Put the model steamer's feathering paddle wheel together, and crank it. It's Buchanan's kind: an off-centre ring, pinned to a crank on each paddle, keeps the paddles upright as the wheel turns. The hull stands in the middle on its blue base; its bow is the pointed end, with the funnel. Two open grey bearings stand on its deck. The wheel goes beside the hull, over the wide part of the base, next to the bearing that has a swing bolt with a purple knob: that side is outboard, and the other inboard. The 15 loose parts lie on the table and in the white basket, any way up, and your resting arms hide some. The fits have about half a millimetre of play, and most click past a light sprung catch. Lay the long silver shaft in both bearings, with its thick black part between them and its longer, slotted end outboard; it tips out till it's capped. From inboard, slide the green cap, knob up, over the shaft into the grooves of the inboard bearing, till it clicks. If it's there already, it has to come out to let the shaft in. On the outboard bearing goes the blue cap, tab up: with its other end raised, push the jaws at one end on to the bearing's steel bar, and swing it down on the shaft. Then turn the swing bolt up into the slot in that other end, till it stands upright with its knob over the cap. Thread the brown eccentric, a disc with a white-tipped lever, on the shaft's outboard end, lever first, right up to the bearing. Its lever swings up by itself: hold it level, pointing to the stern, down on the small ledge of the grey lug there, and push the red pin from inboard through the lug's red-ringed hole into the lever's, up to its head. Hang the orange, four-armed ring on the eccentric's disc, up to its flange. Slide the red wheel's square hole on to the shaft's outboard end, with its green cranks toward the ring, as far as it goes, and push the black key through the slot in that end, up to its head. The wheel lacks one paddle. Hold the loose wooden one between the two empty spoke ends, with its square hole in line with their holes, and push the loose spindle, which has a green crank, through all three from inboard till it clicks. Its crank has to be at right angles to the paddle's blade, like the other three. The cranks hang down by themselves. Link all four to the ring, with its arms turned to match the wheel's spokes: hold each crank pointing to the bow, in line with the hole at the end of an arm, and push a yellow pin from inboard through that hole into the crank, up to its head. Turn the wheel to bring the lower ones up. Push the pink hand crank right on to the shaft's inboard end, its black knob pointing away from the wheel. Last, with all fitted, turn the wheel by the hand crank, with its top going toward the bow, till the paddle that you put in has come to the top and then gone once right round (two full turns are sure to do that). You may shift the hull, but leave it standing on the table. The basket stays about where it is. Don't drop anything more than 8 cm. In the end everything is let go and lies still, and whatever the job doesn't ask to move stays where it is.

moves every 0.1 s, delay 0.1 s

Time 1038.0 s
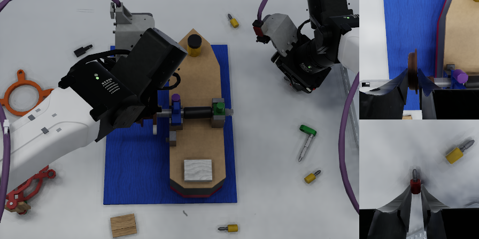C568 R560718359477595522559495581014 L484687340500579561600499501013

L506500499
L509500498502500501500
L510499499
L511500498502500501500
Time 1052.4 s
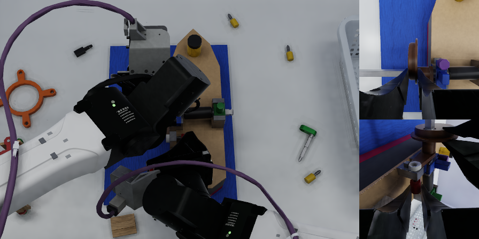C568 R502692320471547584498412548014 L489685336499571570600499502013

R491500499 L501503500
R491500499 L500503500
R490500499 L501503500
R490500499 L501503500
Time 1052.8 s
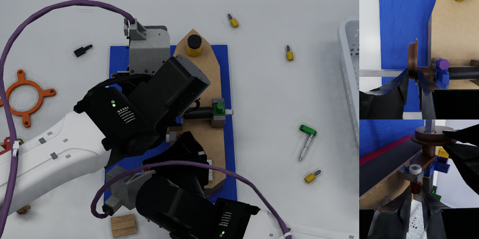C568 R502692320474547584497412548014 L489685336499571570600499502013

R490500499500498503490 L501503500
R490500499500498503490 L501503500
R490500499499498503490 L501503500
R490500499499498503490 L501503500
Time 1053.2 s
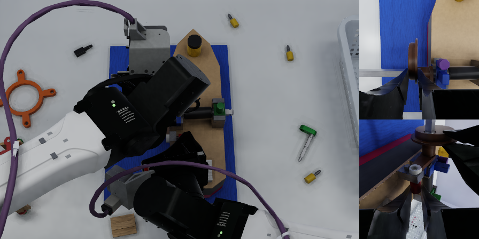C568 R502692320475547585497412548014 L489685336499571570600499502013

R490500499499497504490 L501503500
R490500499499497504490 L501503500
R490500499500497504490 L501503500
R490500499500497503490 L501503500
R490500499500497504490 L501503500
R490500499499497504490 L501503500
R490500499499497504490 L501503500
R490500499500497504490 L501503500
R489499499499496505490 L501503500
R488498498499495506490 L501503500
R488497498499494507490 L500503500
R488496499499494508490 L501503500
R489496499499494508490 L501503500
R489496499499494508490 L501503500
R488496498499494508490 L500503500
R488496498499494508490 L501503500
R488496498499494508490 L501503500
R488496498499494508490 L500503500
R487496497499494508490 L500503500
R488496498499494507490 L501503500
